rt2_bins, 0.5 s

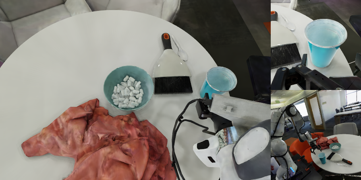R 356 -75 113, -16 -85 -50, -98 17 3, 87. Camera 599 162 606, 3 -45 -89, -100 -7 0

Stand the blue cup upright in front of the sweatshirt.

0 129 128 128 128 128 128 0
